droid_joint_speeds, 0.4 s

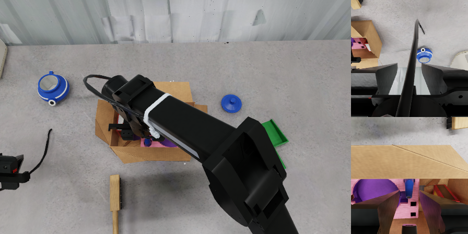R joints 38 134 106 -60 2 46, 359 25 90, 2 1 -100, 14 99 1, 33. L joints 16 63 52 -43 16 22, 292 289 251, 57 -11 -82, 19 98 0, 43. Camera 139 -20 740, 38 -6 -92, -12 -99 1

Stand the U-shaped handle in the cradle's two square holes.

[0.00, 0.00, 0.02, -0.02, 0.00, 0.00, 0.63, 0.00, 0.00, 0.00, 0.00, 0.00, 0.00, 0.53]
